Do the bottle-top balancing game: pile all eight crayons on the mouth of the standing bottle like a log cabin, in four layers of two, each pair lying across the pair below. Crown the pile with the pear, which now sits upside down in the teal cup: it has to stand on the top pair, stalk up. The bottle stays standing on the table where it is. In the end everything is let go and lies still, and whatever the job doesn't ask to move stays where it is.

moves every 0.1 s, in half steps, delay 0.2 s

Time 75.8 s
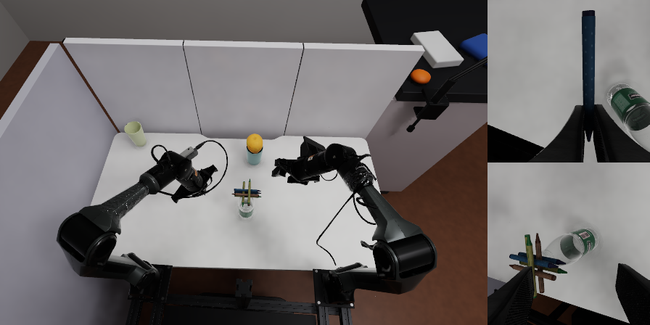C559 R536689349447582521583555497076 L465703340517598513579478557007

R543476526519508511508 L569436485511536481494
R541476524518508509500 L569446485509536480494
R539476520518508509500 L567456485509536480494
R535478518518508507500 L565466485509534482494
R535478518518508507500 L565478487509534482494
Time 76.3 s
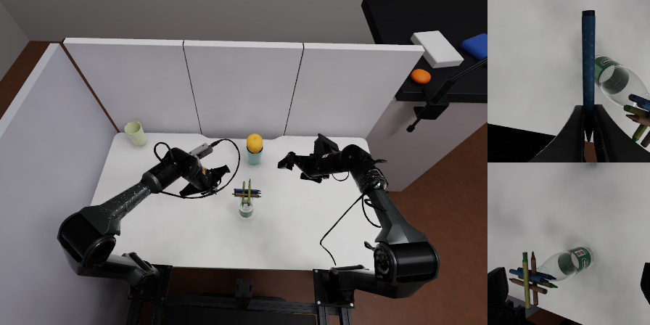C559 R545688354444576532580560498099 L477695339530595512587468536007

R533478516516506505500 L564484491509530480494
R531478515516506505500 L562488493511528479494
R527478511514506503500 L556492495511526479494
R522480509514506503500 L550496494509524482494
R516482507510504504500 L534500496505518486494
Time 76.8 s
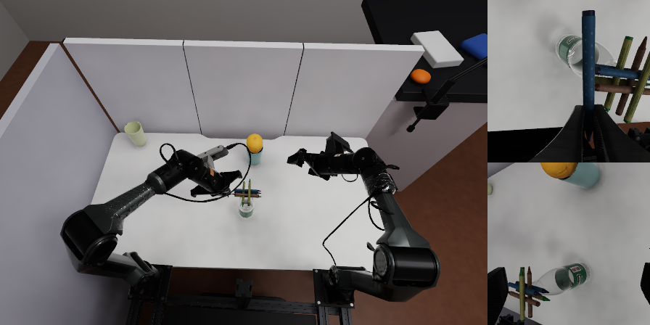C559 R552686357443571541578562500099 L488694337542590509589457516007

R514484505510504504500 L530500497505516486494
R512484505508504504500 L526502497505514486494
R510484504508504502500 L524502499505512486494
R510484504508502502500 L522502501507512486494
R512484503508502502500 L520502503507514486494
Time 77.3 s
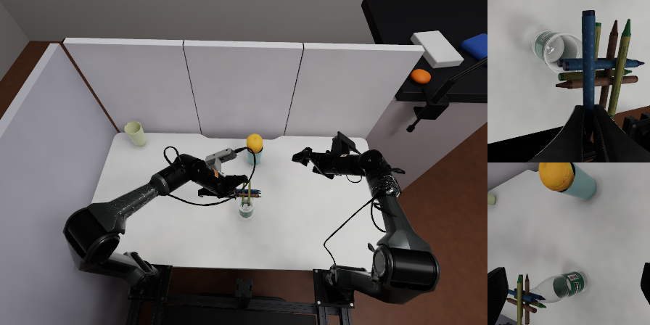C559 R555685358444569545578563500099 L493696336550586507586450505007

R508484504508502502500 L516500505507510488494
R506486502508502502500 L512500505505508488494
R506486502508502502500 L510500508505506488494
R506486502506502504500 L508498508504504492494
R504486502506502502500 L506494510504500494494
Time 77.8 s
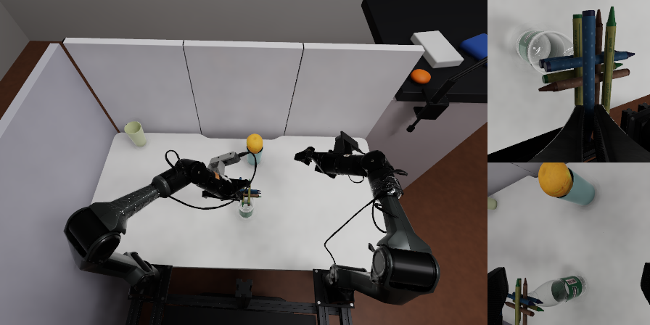C559 R556685359444568548578563501099 L496699335556583505583444496007

R502486500 L504494510
R500486498 L502492510
R500486498 L502494508
R500488498 L502492508
R500490500 L502494506
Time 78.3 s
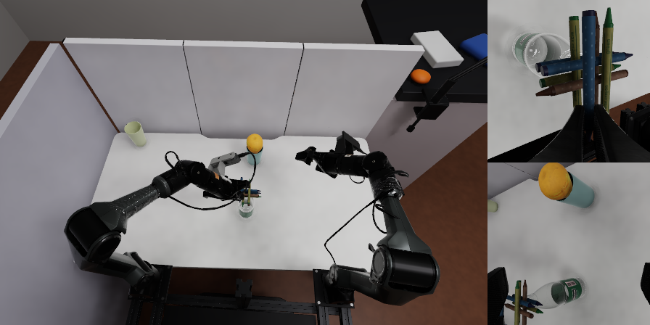C559 R557684359444567549578563501099 L497699335557582505582443495007

R500494500 L502494504
L502496504
L500496502
hold
hold
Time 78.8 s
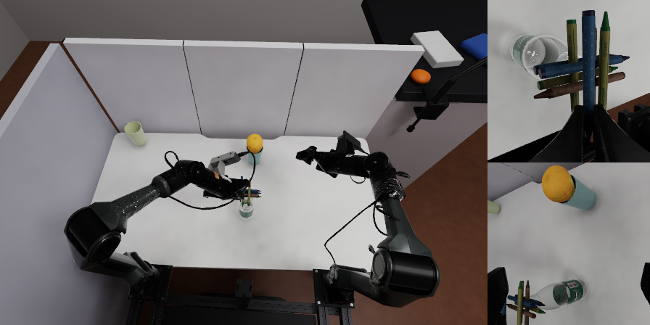C559 R557683359444566550577563502099 L497698336558581506582442496007

L504500498
L506502494
L508506492
L509512490
L509514488
L509516488
L507516488
L507516488
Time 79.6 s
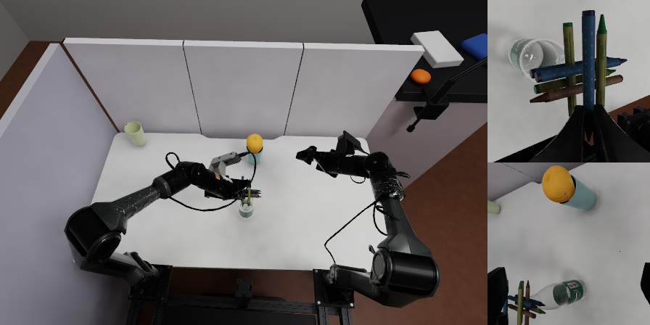C559 R557683359444566550577563502099 L498699336559581508581442495007

L506512490
L504510490
L502508492
L502508492
L502508492
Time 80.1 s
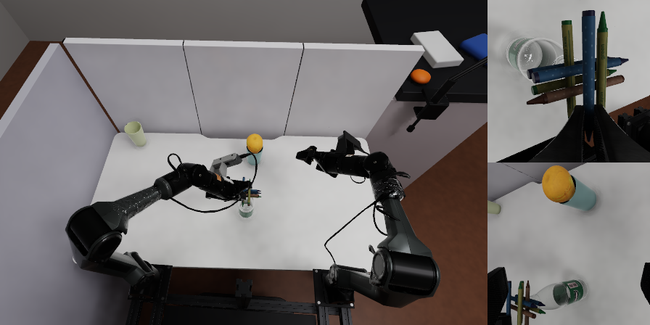C559 R557683359444566550577563502099 L499700336559581508581442495007

L502508492
L502506494498500500514
L502502496498500500510
L500500500500500500506
hold
hold
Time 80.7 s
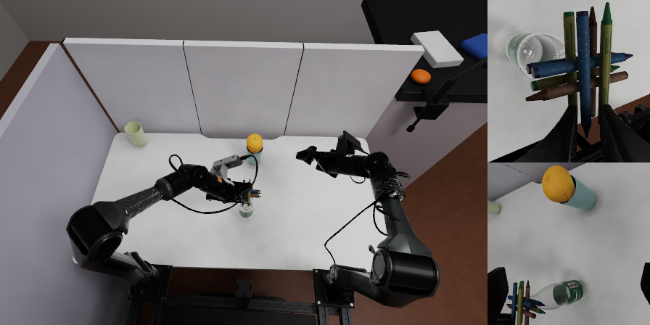C559 R557683359444566550577563502099 L499701335558581506581442496016

hold
L492488500
L484478499
L468452500
L452428504
L466430538512504503500
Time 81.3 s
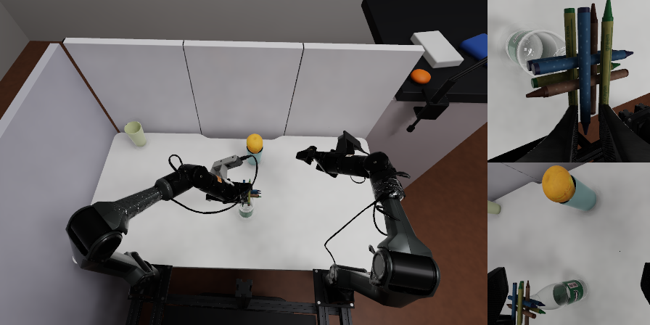C559 R557683359444566550577563502099 L498700334558581505582442496016

L487446565524508509500
L499468568527508511500
L506486576527510513500
L508494582527512515500
L508496572523512513500
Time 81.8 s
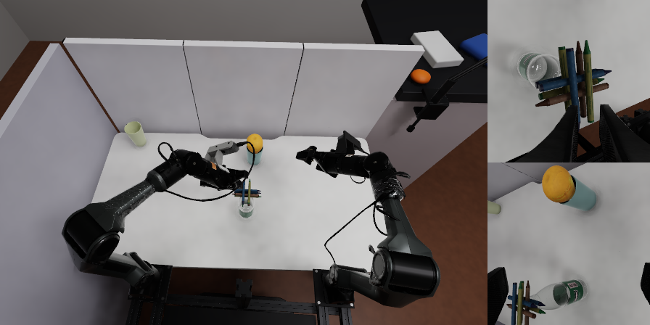C559 R557683359444566550577563502099 L496690344555582512583446488016

L508498576525512515500
L510500582527514517500
L505500568523512513500
L506504572523512513500
L508508580525512515500
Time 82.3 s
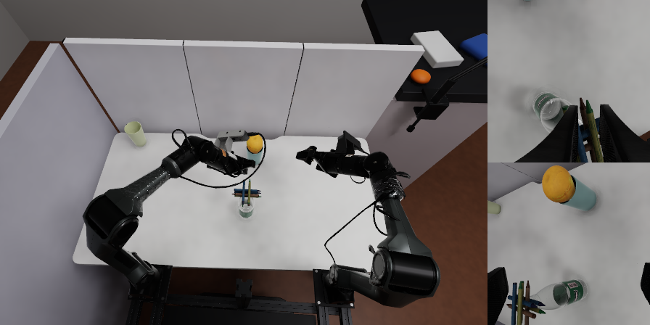C559 R557683359444566550577563502099 L500690359550584521586456473016

L505504564521508511500
L503508564523508511540
L504508572525510513540
L508512584529512513540
L508516584529512515540
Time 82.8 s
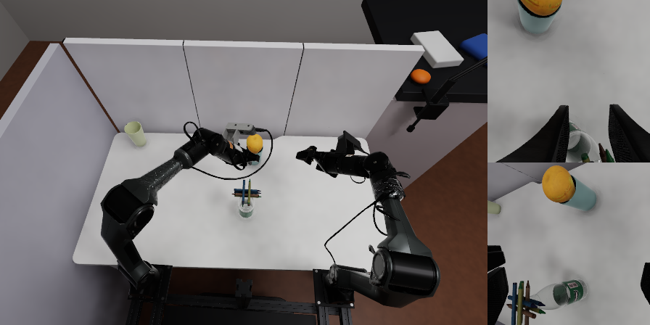C559 R557683359444566550577563502099 L503693370545585527586466462049

L506518578527512513538
L504516574525510513521
L503514570525510511506
L503514566523510511500
L501512562523508511500
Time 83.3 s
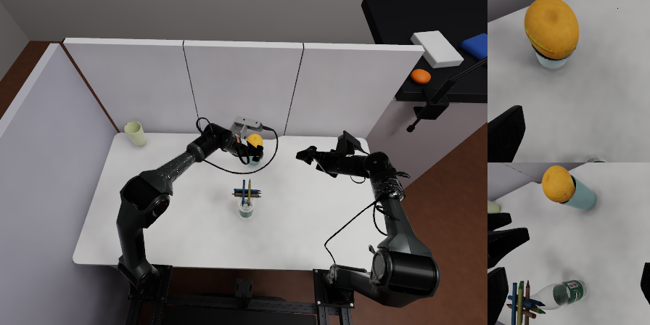C559 R557683359444566550577563502099 L505699384540585535585480452099

L501512558520508509500
L501510552518508509500
L498506548518506507500
L496498538514504505500
L496496534512504505500
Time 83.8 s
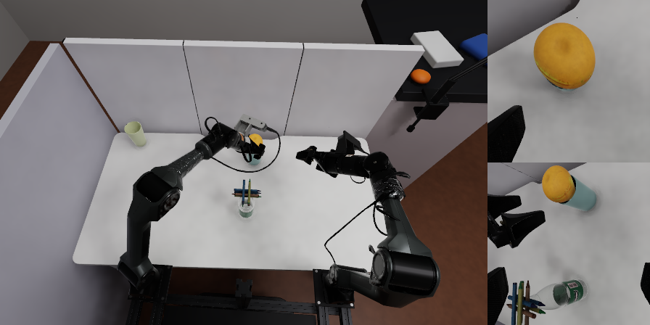C559 R557683359444566550577563502099 L507704392537584540583490445099

L496494532512504503500
L493494530512502503500
L493496530512502503500
L493494530512502503500
L495492526510502504500
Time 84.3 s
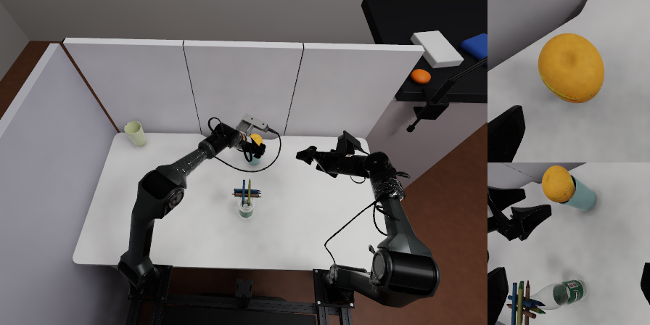C559 R557683359444566550577563502099 L508707395536583543582494443099

L493490524510502504500
L493490524508502502500
L493488522508502502500
L493486520508500502500
L493486516506500500500
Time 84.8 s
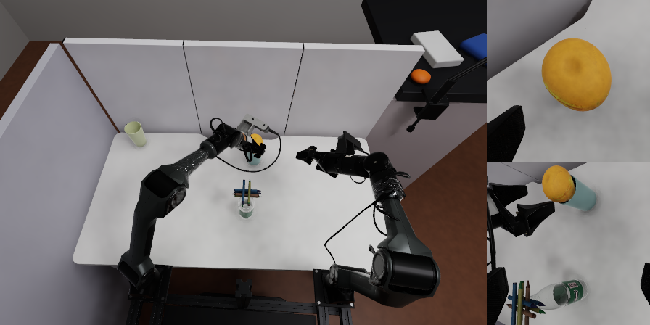C559 R557683359444566550577563502099 L508708398535583544581497441099

L495484514506500500500
L495484514506500500500
L495484514506500500500
L495488512
L496492508
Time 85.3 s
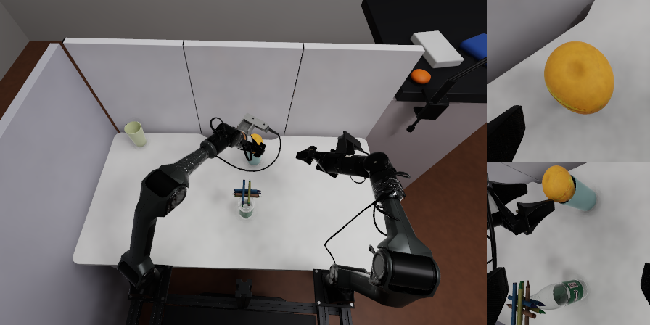C559 R557683359444566550577563502099 L508707398535582545581498441099

L498494504
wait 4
L502504504
L504508508
L509518512
L511526513
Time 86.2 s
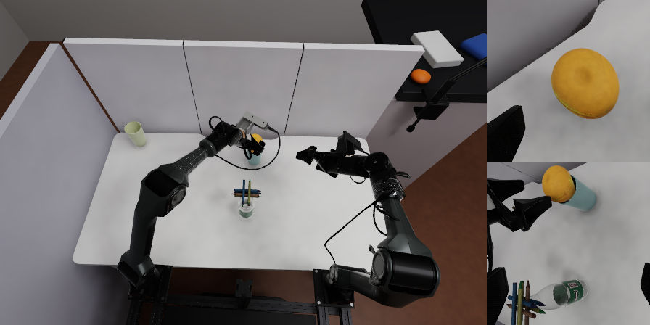C559 R557683359444566550577563502099 L508706400535581547581499441099

L513534515
L513536517
L513538519
L513538519
L513536519
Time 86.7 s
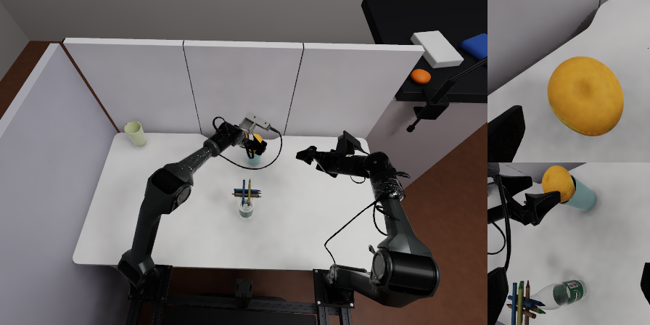C559 R557683359444566550577563502099 L510711403535581547581499441099

L513536517
L513532513
L511528511
L506522510
L506516506
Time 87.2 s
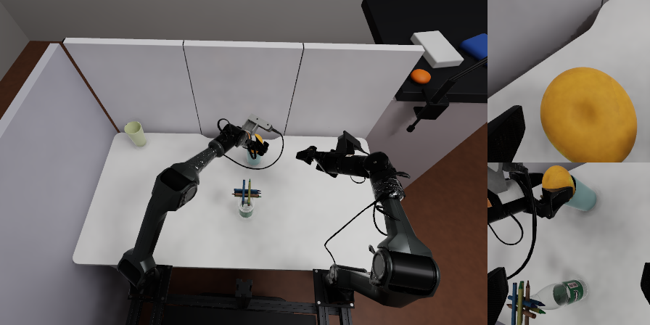C559 R557683359444566550577563502099 L513718407535581547581499441099

L504510504
L502506502
L500504500
L500506498
L500506498500500500495
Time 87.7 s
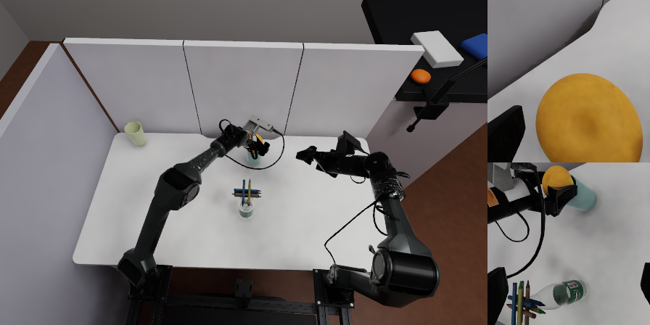C559 R557683359444566550577563502099 L513719408535581547581499441099

L500506498500500500495
L500506498498500500492
L498508496498500500492
L498508496498500502492
L498506496498500502492
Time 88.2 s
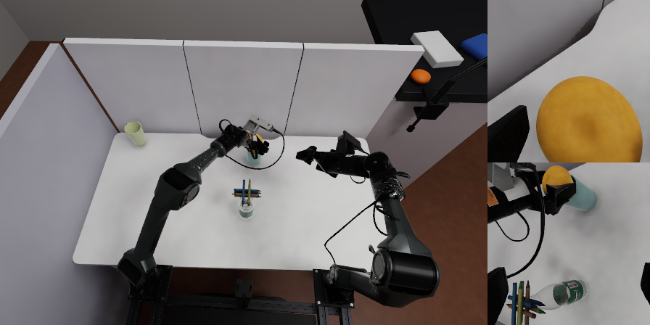C559 R557683359444566550577563502099 L514719408535581547581499441089

L500502498498500500492
L500502498498500500492
L500502498498500500492
L500500498498500500492
L500500500500500500492
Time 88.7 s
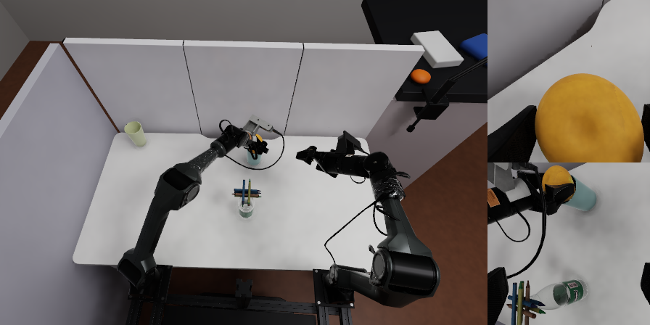C559 R557683359444566550577563502099 L513719408535581547581499441074

L500500500500500500492
L500500500500500500492
L500500500500500500492
L502498500500500500495
L502500500500500500506
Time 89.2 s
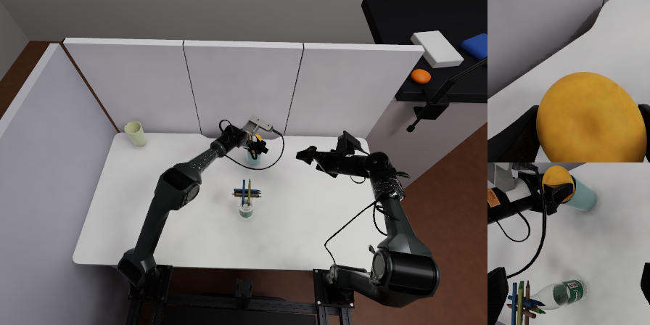C559 R557683359444566550577564502099 L513720408535581547581499441069

R488494505500498506500 L500484500
R478490507500496510500 L502470500
R465484512503492514500 L502442500
R455480516503490518500 L502416500
R461482516503490514500 L504422500
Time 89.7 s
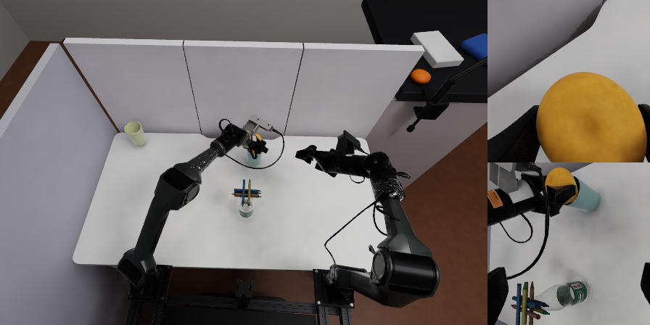C559 R555681360442564551575566503099 L513717408534582546581499441069

R457480516503490516500 L506430490495494488500
R453478516503488518500 L507436482487488481500
R449474517503488520500 L507446474479480471500
R447472517503488520500 L505452472474476467500
R449472517503488520500 L501458472472472465500
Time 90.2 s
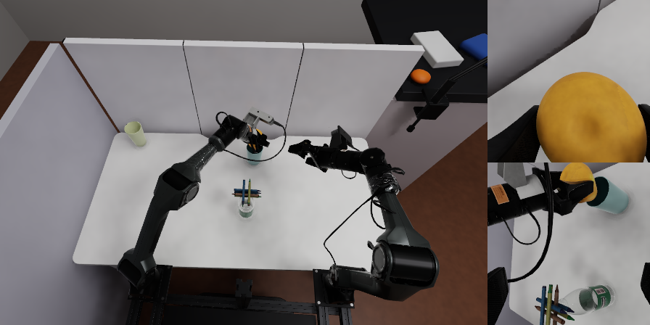C559 R547678363432555549566574508099 L513709405537583541583491445069

R451474516503488520500 L499468470470472465500
R455474514503488520500 L499472470468470466500
R455474512503488518500 L501470470468470466500
R457474512503490518500 L503464472470470465500
R458476510503490516500 L501460474470470465500
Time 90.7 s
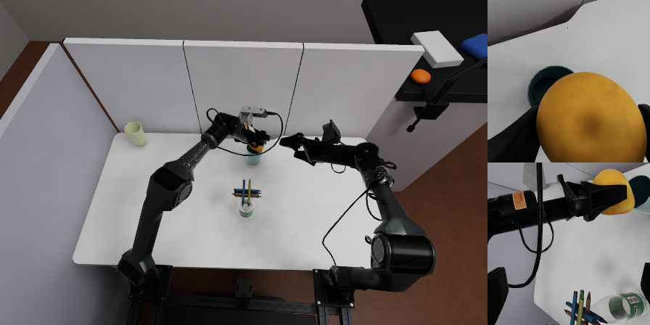C559 R539672366423545546556582514099 L513706398547583531587463466069

R462478510503490516500 L501458476470470465500
R462478510503490516500 L501458476470470467500
R464480510503492514500 L501456476468470468500
R466480508503492514500 L501456476468470468500
R468480508503492514500 L499456478468468468500
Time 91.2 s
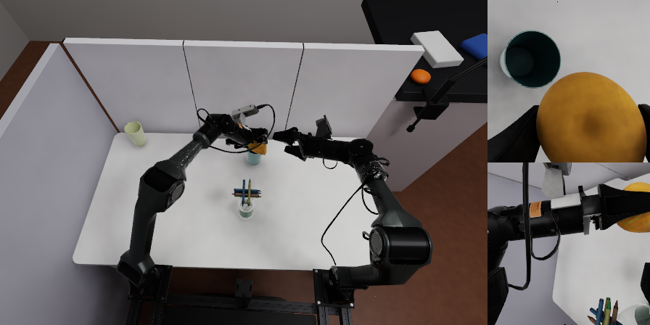C559 R532668368417535543546587518099 L513703391558578523581442494069

R470482507503492512500 L499456478468468468500
R472484505503494512500 L499454480468470470500
R474484505500494510500 L497452480468470470500
R476486505500494510500 L495452482466470470500
R478488505500494508500 L495452482466470470500
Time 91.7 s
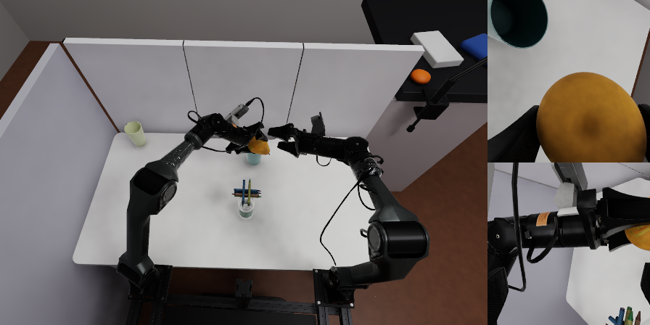C559 R527665369413528541539590520099 L513698384568571518567430524069

R480490503500494508500 L495452484466470470500
R480490503500494508500 L495452484466470470500
R482492503502494506500 L493452484464470470500
R484492501502494506500 L491450486464470470500
R486494501 L489450489464470470500
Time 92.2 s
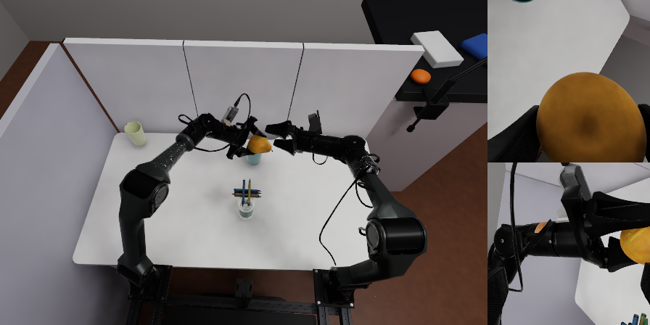C559 R525663370412524540535591521099 L513692379577561515546429553069

R488496501 L489450489464472470500
R490498500 L490450491464472470500
R492500498 L488452491464472470500
R492498498 L486452491464472470500
R492498498 L486452491464472470500
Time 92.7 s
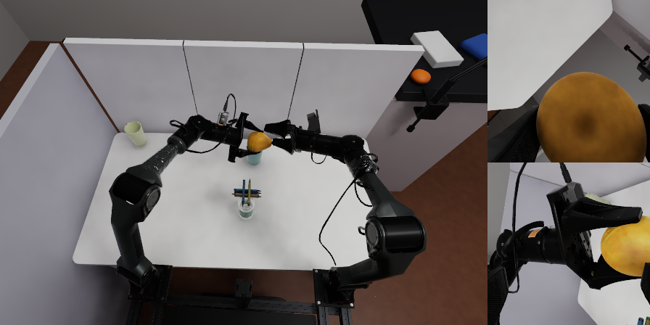C559 R524663371411523540533592522099 L513685375585550516522439576069

R496500500 L484452493464472470500
L482452495462472470500
L480452495462474470500
L480454495464476470500
L486466497475482477500
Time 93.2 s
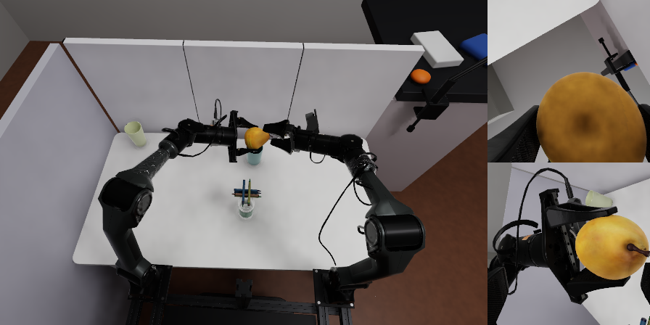C559 R523663370410522538532592523099 L512677372590538520497459591069

L486468499479484481500
L486472499479486483500
L484472497479486483500
L484472497481486483500
L486474497481486483500
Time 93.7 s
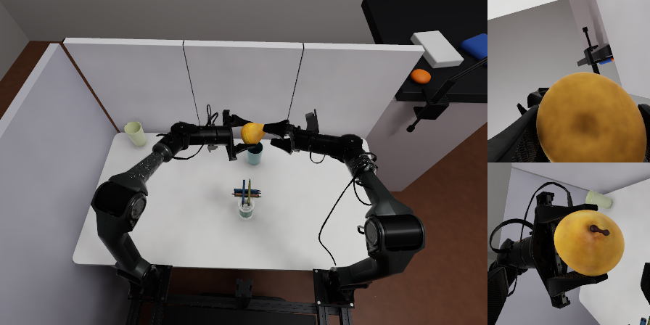C559 R523663370410522538532592523099 L510672371592530525482475595069

L488476499485488487500
L488478499487490487500
L488480499487490489500
L490484498492492490500
L492486498494496494500
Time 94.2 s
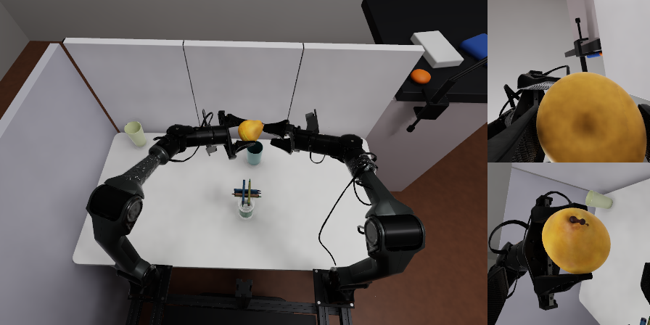C559 R523663370410522538532592523099 L509669371593525528475486596069

L494490498
L496490498
L496490496
L498490496
L498490496
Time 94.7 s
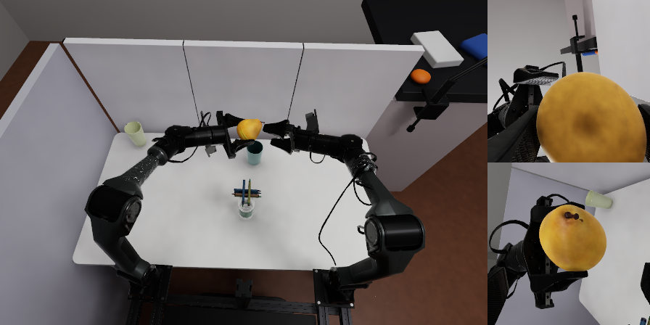C559 R523663370410522538532592523099 L508668371592524529473489596069

L498492496
L500496498
hold
hold
hold
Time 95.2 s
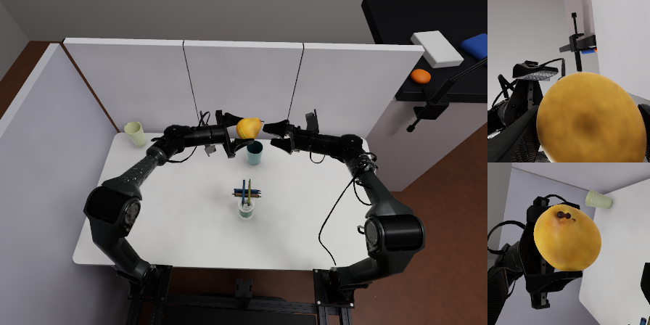C559 R523663371410522538532592523099 L508667371593523530472489595069

R492500504
R484500507500500498500
R477500511498498498500
R473502517
R469508520498500496500
R469512522
R467514522498500494500
R467514522
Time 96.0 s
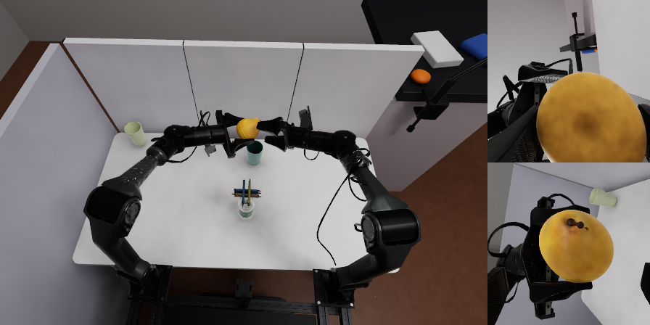C559 R517662373409522536531592524099 L508667371593523530472489595069

R467516520
R467516518498500494500
R469514518
R471514515
R477514515
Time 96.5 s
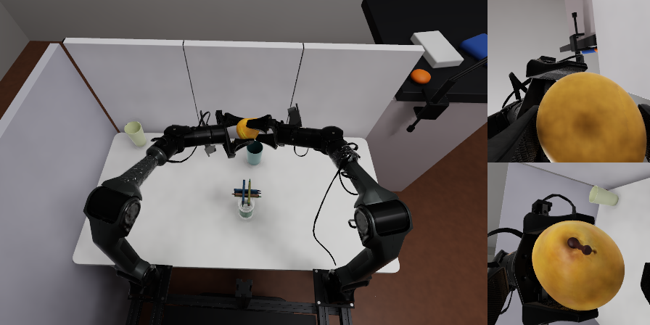C559 R510664376409524534532592524099 L508667371593523530472489595069

R481514513
R487510511
R490506508
R496504508
R498504506
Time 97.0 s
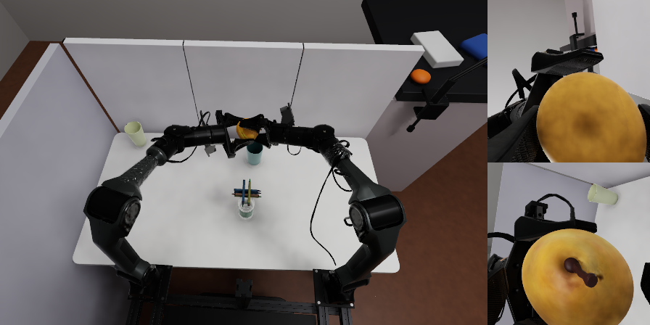C559 R506666377409525533533591523099 L508667371593523530472489595069

R500504506
R500504506
R500504506500502498495
R500504504500502498495
R500504502500500498492
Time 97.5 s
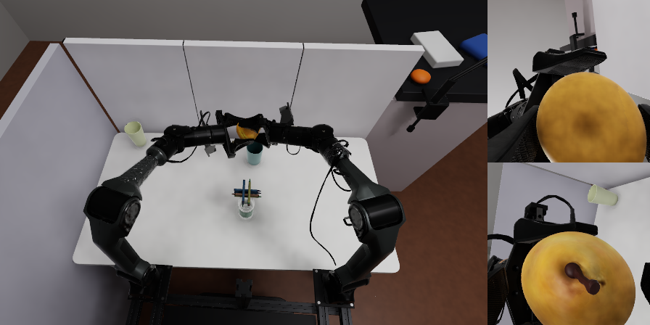C559 R506666378409525534534591523097 L508667371593523530472489595069

R500502500500500498492
R500502500500500500492
R500500500500500500492
R500500500500500500492
R500500500500500500492
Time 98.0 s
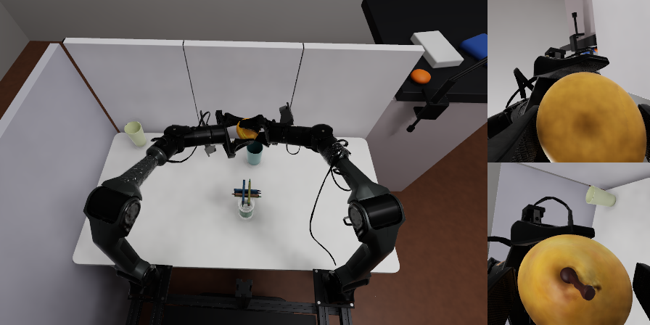C559 R506666378410525534534591523083 L508667371593523530472489595069

R500500500500500500492
R500500500500500500492
R500500500500500500492
R500500500500500500492
R500500500500500500492
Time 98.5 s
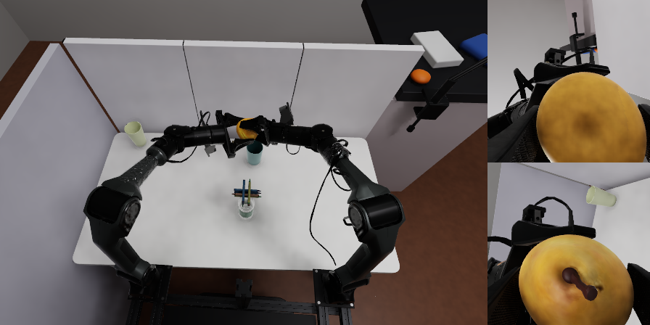C559 R506666378410525534534591523073 L508667371593523530472489595069

R500502500500500500495
R500502500500500500506
L500500500500500500531
L498500500500500500531
L500500500500500500520
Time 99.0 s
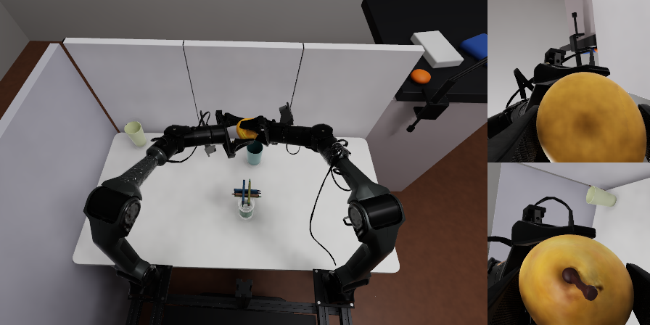C559 R506666378410525534534591523072 L508667371593523530472489595080

hold
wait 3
L488498497
L476494493
L453490484
L437486477
